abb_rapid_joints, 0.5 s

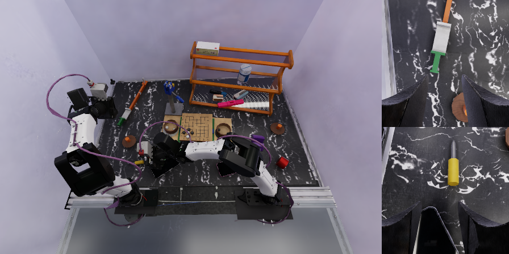R joints 68 126 82 13 -25 -14, 155 251 50, -10 87 -48, 99 11 -1, 48. L joints 27 85 66 -24 25 21, 383 433 172, 78 -6 -62, -8 -100 0, 42. Camera -117 18 845, 51 3 -86, 0 -100 -4
T_ROB_R: MoveAbsJ [67.9,126.0,81.8,12.5,-24.9,-13.5], vmax, fine, tool0;
T_ROB_R: g_MoveTo 47.9;
T_ROB_L: MoveAbsJ [27.3,85.2,66.4,-23.8,24.6,21.2], vmax, fine, tool0;
T_ROB_L: g_MoveTo 42.0;

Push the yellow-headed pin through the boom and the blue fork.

T_ROB_R: MoveAbsJ [67.0,127.9,84.8,15.3,-24.3,-12.1], vmax, fine, tool0;
T_ROB_R: g_MoveTo 48.4;
T_ROB_L: MoveAbsJ [27.3,85.3,66.4,-23.5,24.9,21.4], vmax, fine, tool0;
T_ROB_L: g_MoveTo 42.1;
